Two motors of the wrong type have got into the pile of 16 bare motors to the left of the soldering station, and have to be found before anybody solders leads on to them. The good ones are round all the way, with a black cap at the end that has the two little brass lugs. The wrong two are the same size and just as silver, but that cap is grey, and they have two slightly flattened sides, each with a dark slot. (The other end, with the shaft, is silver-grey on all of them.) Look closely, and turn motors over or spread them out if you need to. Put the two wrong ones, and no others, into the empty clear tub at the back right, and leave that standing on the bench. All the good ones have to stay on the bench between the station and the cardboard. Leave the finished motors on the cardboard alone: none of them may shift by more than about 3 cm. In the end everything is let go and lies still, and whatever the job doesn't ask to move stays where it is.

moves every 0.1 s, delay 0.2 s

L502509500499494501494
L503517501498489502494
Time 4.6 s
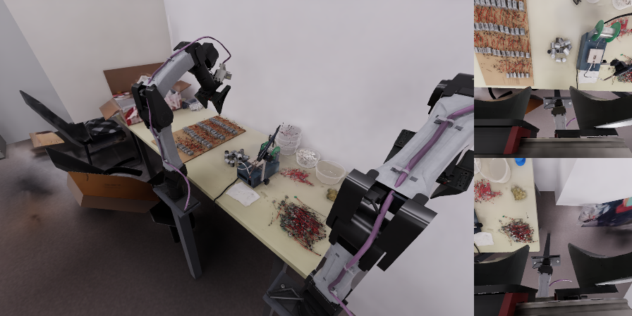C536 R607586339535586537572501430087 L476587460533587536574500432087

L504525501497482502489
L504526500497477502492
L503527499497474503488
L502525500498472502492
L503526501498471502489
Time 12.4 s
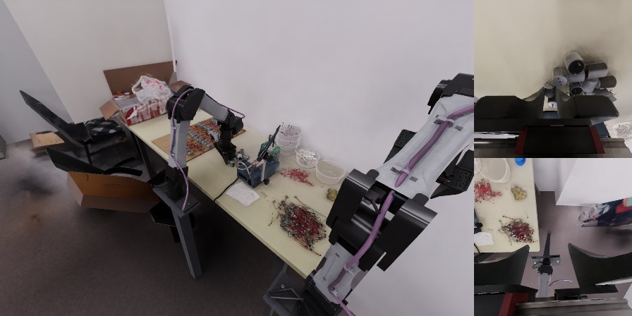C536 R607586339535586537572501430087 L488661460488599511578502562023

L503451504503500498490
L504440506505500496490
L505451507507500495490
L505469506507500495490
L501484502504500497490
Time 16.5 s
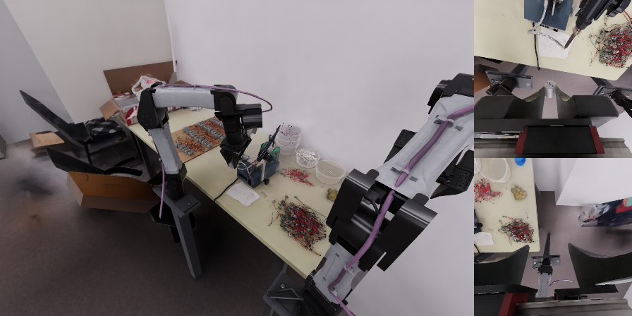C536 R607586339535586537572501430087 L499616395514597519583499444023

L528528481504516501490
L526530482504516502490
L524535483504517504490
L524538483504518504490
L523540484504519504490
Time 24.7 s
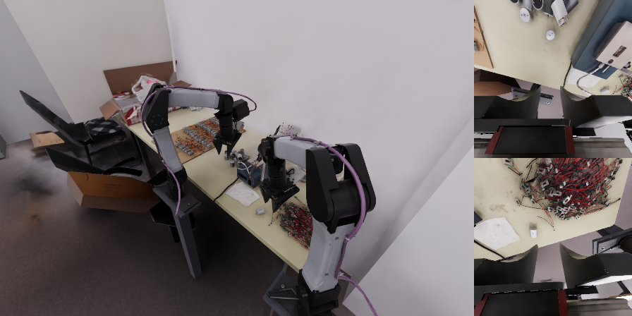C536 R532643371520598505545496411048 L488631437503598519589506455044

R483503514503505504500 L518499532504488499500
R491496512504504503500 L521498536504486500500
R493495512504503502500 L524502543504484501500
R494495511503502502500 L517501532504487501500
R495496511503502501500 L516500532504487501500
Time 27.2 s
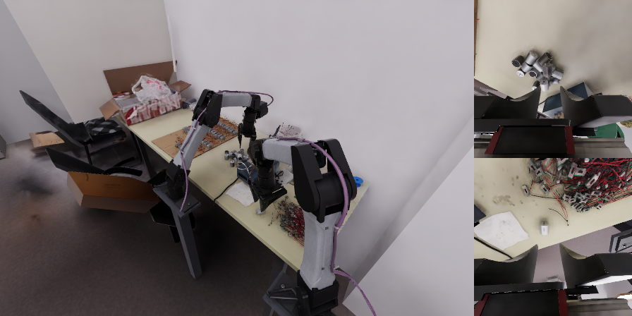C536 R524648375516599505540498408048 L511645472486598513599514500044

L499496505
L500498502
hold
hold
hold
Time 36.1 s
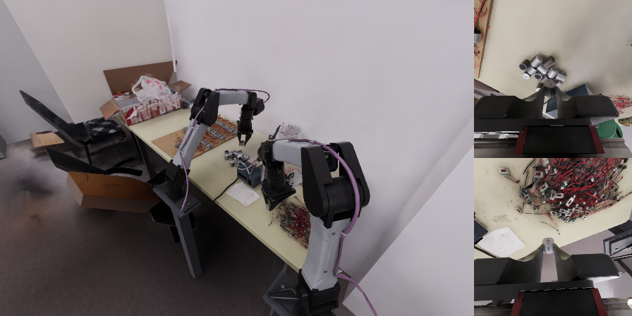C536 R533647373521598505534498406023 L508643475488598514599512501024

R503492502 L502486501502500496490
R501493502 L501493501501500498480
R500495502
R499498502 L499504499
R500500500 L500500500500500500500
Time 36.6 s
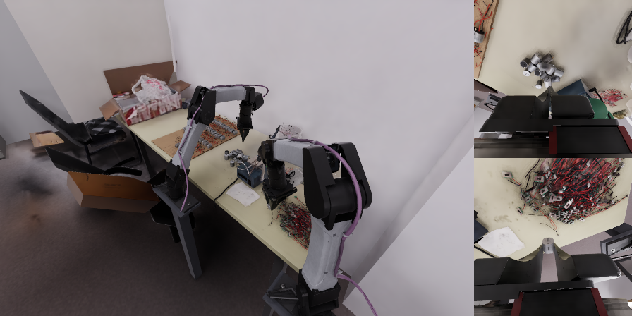C536 R534645373523597507536498407023 L509637476493598517600507501000

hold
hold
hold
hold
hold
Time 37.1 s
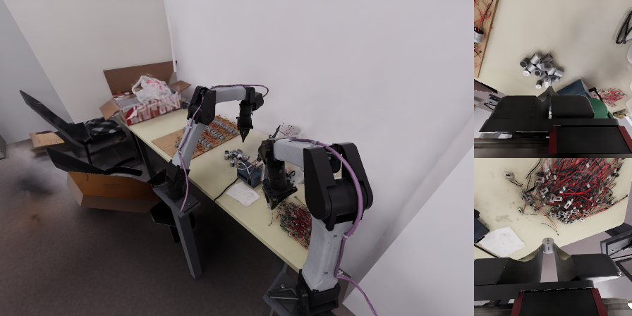C536 R534645373523597507536498407023 L509637476493598517600507501000

R513499507500497498490 L499501500501495500514
R525497515500493497490 L499502500502489500507
R526496516501492496490 L498502500502488500500
R528494523502490496490 L497503499502485500500
R529495528503488495490 L495504499503483501505
R535495532503487495490 L493506499503480501505
R537498532501486494490 L493508500503479502507
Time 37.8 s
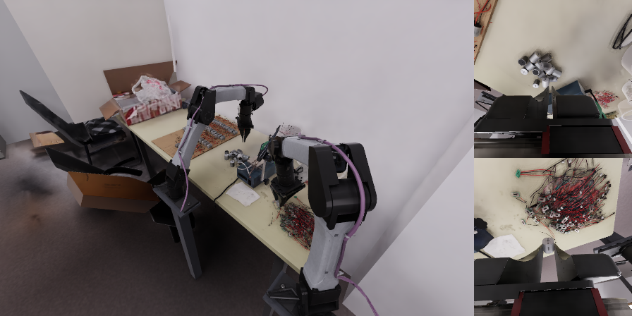C536 R544643376525596510541498409023 L509637475493598517599505511006

R537500531500485494490 L493508501504479502505
R536500531501485494490 L493508501504479503500
R535500531501485494490 L493508500504478503506
R535500532501485495490 L493508500504478503505
R535501533502485495490 L492508499504478503500
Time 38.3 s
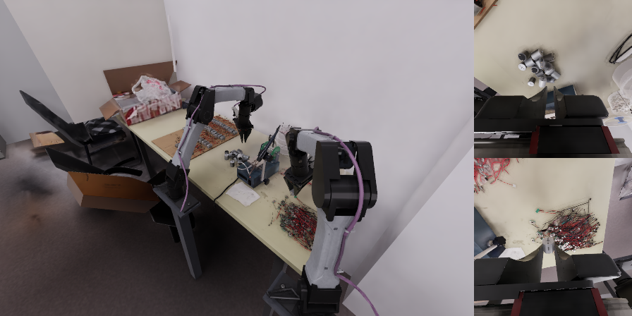C536 R559640387529594518553500415023 L509638476490598518594504533015

R535502534502485495490 L492508499504479504505
R533503534501485496490 L492508499504479504505
R532503535501485496490 L492508498504479504500
R530504536502485497490 L492509497504479504506
R529505537503484498490 L492509496503479505506
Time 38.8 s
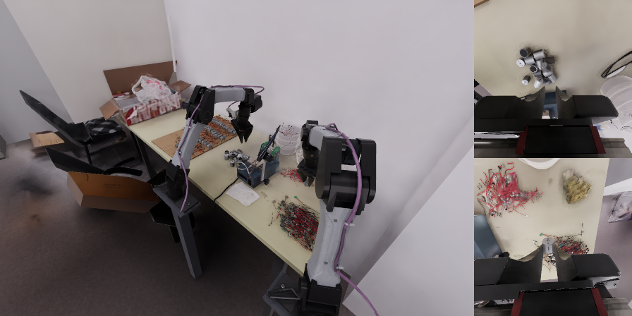C536 R574638398533591526565498424023 L508639477485597519584502555023

R528506538503484499490 L492508497503479505500
R527508540503484499490 L493509498504479505505
R525509541503484499490 L495510499504479505505
R524510542503484499490 L495510499504479505500
R523510542504484500490 L497511499504480505506
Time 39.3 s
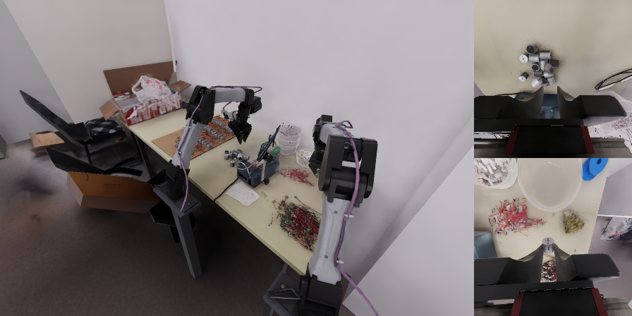C536 R589638410534587535576497435023 L506639476479596517567502574032

R523511543505484500490 L498512500503480505505
R521511540504485500490 L499513499503482506500
R513511532503488501490 L501514501503486505500
R510511527503489502490 L502517501502491505500
R507512524502490502490 L501517500500495505500
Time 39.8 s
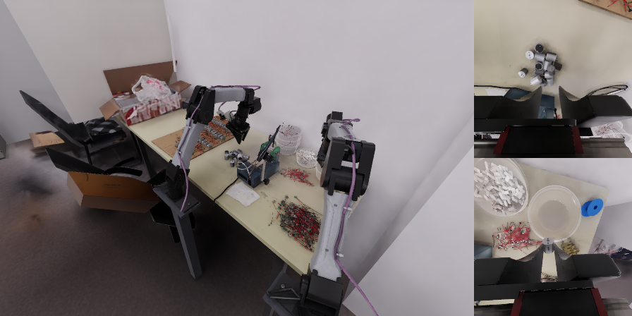C536 R601638424532584545584496446023 L504638476474595514548500588038

R507512523502491502490 L500516499500498506500
R506514520501492503490 L500516499499499506500
R504514517501493503490 L500516499499500506500
R503514516501494503490 L500514499499500504500
R502513515501494503490 L500507499
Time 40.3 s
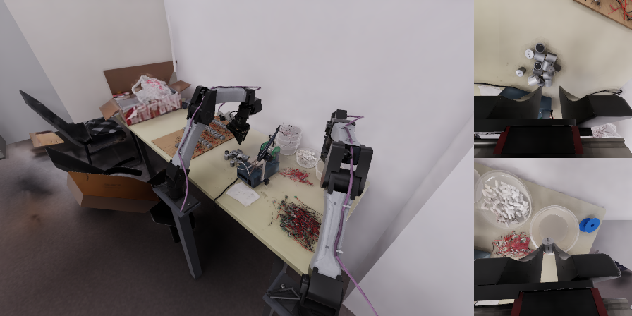C536 R606638431530582549588496453023 L505640476471595514543500590038

R502513514501494503490 L499502499
R502515513501495503490
R501515513501495503490 L500502499
R499515511501496504490 L499502499
R497515508500496504490 L499502499
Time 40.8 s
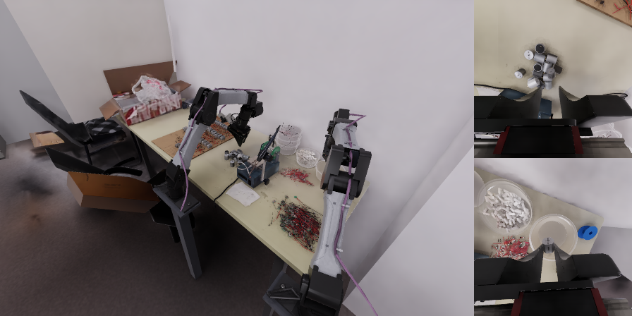C536 R608638434528581552590496457023 L505642476469594514543501590038

R496514507500497504490 L499502499
R496513507500497504490 L500502499
R496514507500497504490 L499502499
R496515506500497504490 L499502499
R497514504500498503490
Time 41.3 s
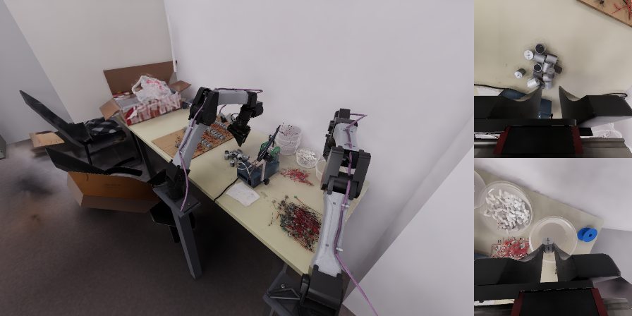C536 R609638435527580553591497458023 L505642476469594514543501590038

R498508503
R499504502
R499504500
R500504499
R499505498
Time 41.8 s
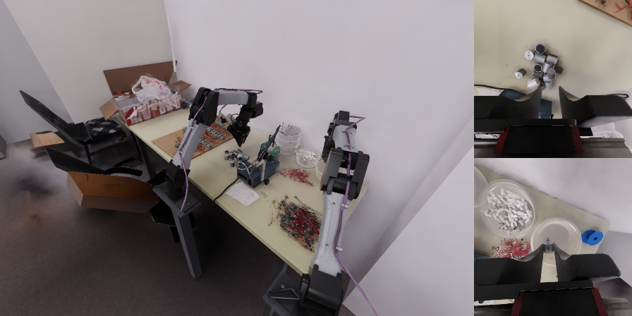C536 R608641437524581554592499460023 L504642476468594514543501590038

R500503498
hold
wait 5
L496507500
L492513501
L490512500
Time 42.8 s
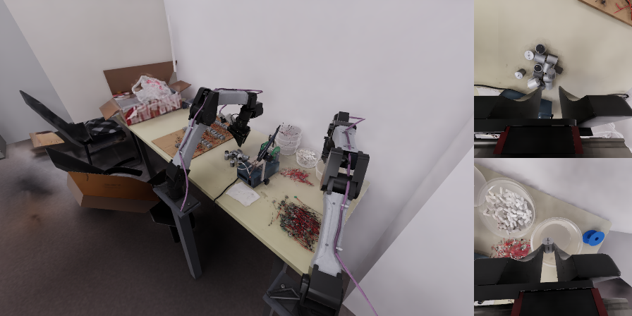C536 R608642437523581553592500460023 L504643476468594514543501590038

L492506501
L494501505
L495499506
L496498507
L496499506
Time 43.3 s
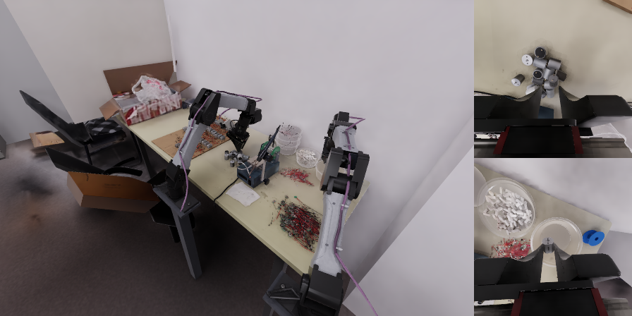C536 R608642437523581553592500460023 L503651476467594512543503590038

L496500506
L495501505
L496499505
L496497504
L497496504
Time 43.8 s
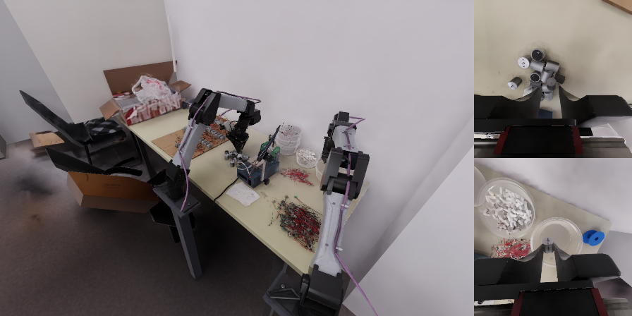C536 R608642437523581553592500460023 L503653477468594513544502590038

L497496503
L497496503
L497496503
L497496503
L498496502
L500497501
L500496501
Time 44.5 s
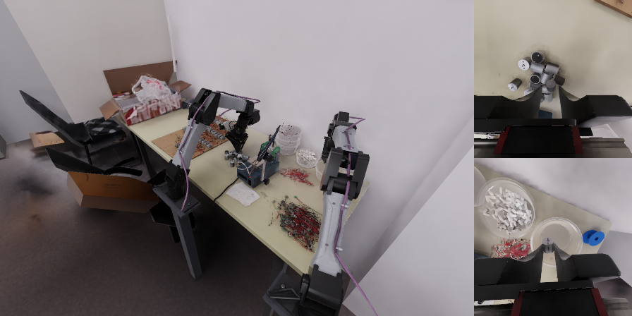C536 R608642437523581553592500460023 L502653477468594513543502590038

L500496501
L500496501
L501496501
L500497501
L500497501
L500497501
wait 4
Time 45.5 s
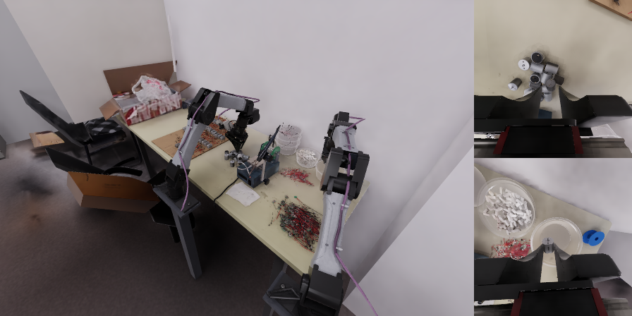C536 R608642437523581553592500460023 L502652478469594513543502590038

L499504500
L497507499
L495509498
L495508498
L496506499
L499503501
L501501503
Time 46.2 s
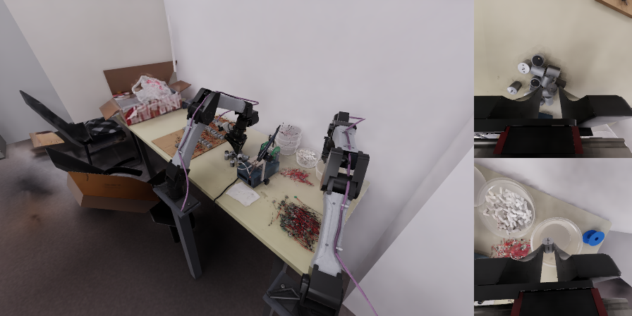C536 R608642437523581553592500460023 L500655477469594513543502590038

L502501503
L502501503
L502501503
L502501504
L502501503
L502500503
L502501503
L502501503
L502501502
L501502501
L501503500
L500504499
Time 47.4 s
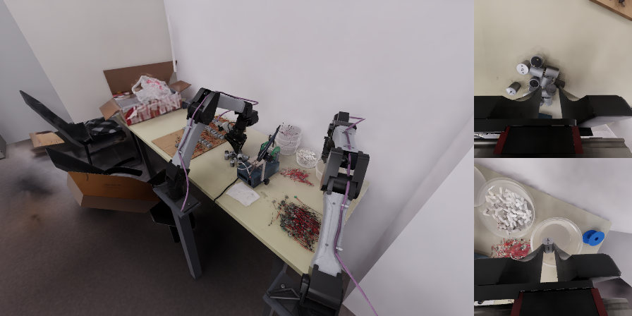C536 R608642437523581553592500460023 L500655478469594514543501590038

L500504499
L500504499
L500503499
hold
hold
hold
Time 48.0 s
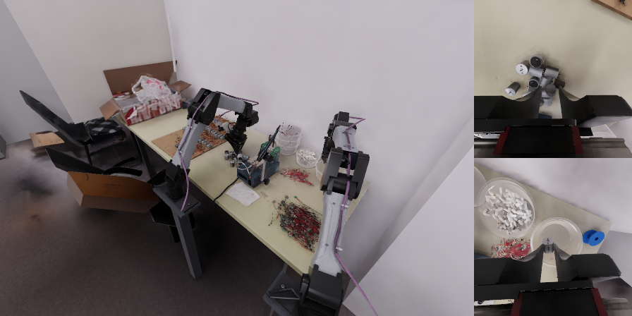C536 R608642437523581553592500460023 L500655478469594514543501590038

L500501500500500500462
L500501500500500500462
L500500499500500500478
L500500499500500500478
L500500499500500500478
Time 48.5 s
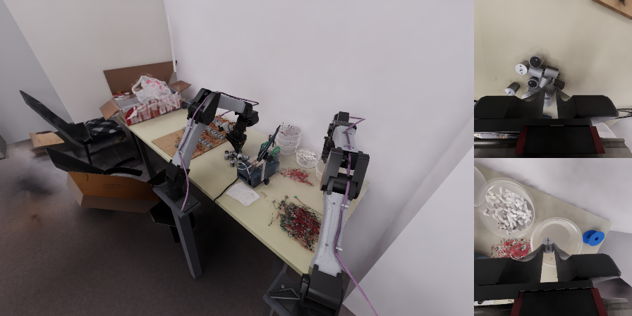C536 R608642437523581553592500460023 L501656478469594514543501590023

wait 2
L502494498
L504487497
L506474497
L507465498
L507455499
L507449499
L507463500
L506481500
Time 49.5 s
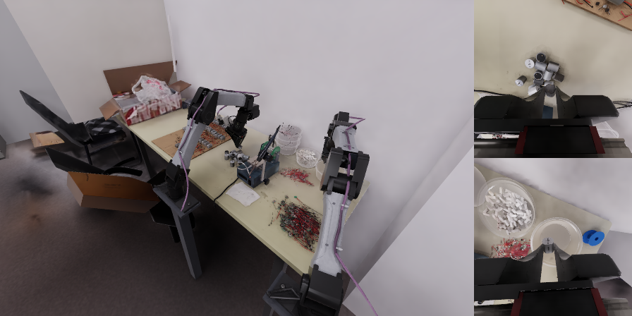C536 R608642437523581553592500460023 L500644478467594512543504590023

L503495497
L502497496
L502497496
L502497496
L502497497
L502497498
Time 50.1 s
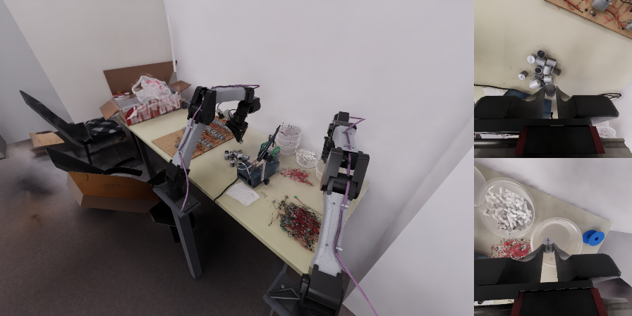C536 R608642437523581553592500460023 L502638478469594514543501590023

L501497499
L501498500
hold
hold
hold
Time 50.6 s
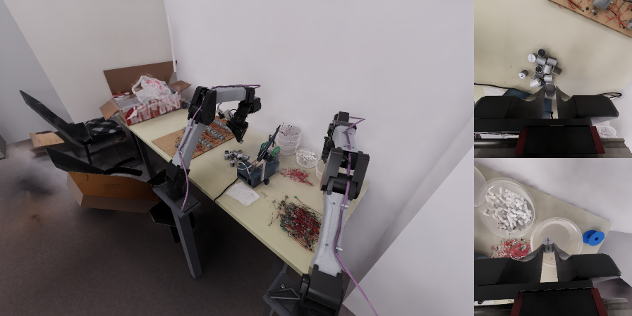C536 R608642437523581553592500460023 L502637478468594514543501590023

hold
R501513500498500501490 L496495491500506499490
R502526501497500501490 L493492481499513498490
R503538501496501502490 L487488470498520498490
R504548500494501502490 L484483463497525497490
R503551497493501503490 L482482460496528496490
R502548497493501503490 L482485459495530497490
R501534497495500502514 L482488458494531498490
